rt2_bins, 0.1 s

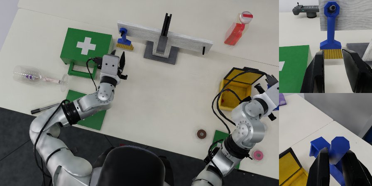R 367 -347 179, 64 -64 -43, -69 -72 6, 14. L 394 148 126, 97 -1 -24, -1 -100 1, 23. Camera 74 -2 940, 25 6 -97, 24 -97 0

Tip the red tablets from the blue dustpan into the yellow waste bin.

0 131 133 131 116 128 136 255 128 128 128 128 128 128 182
